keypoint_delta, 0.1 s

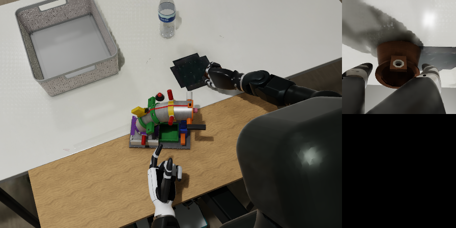R 153 1078 753, -24 67 70, -93 4 -36, 70, tips -18 27 218, -12 110 212, -21 60 145, -42 70 137, -64 81 133. L -13 900 373, 6 -73 68, -31 63 71, 79, tips 21 64 187, 14 161 182, 26 99 132, 45 106 120, 66 117 112. Camera 1107, 0 88 48, 100 0 0

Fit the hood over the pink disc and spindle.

R499501498505500504492501497t500501500i500500500 L500500500497504505502496495t500501500i500500500
